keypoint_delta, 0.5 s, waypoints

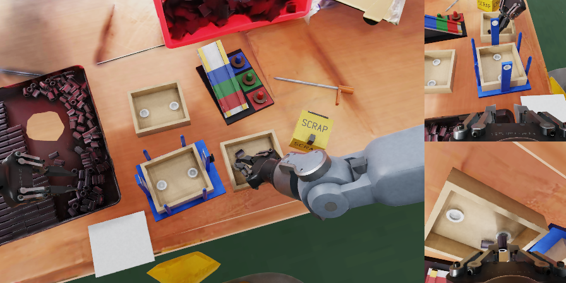R 64 809 252, -43 81 39, -67 1 -74, 13. L -268 665 169, 62 77 15, 23 0 -97, 26. Camera 837, 0 94 35, 100 0 0

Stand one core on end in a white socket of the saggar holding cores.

R497503501510499511490499489 L500500500499500504501500495
